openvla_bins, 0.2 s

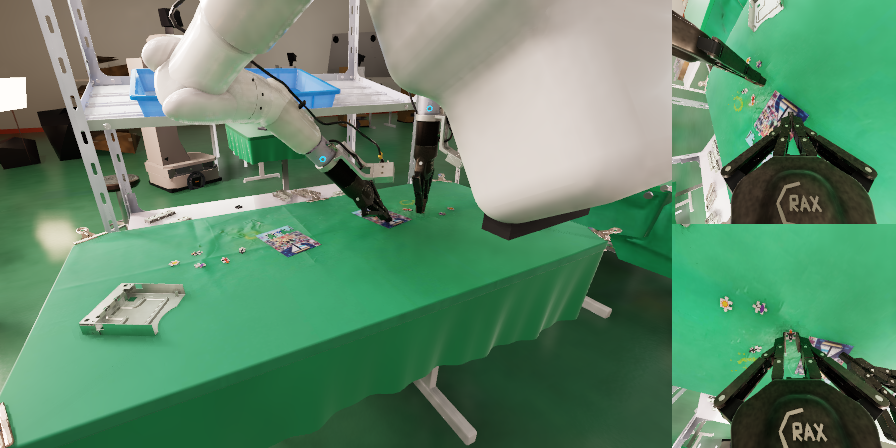R 244 -46 990, 1 93 37, -57 31 -76, 17. L 141 -15 936, 63 53 57, -14 80 -58, 0. Camera 381, 0 -92 -40

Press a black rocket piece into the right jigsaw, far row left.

110 121 129 128 135 132 10 128 130 129 128 128 128 0
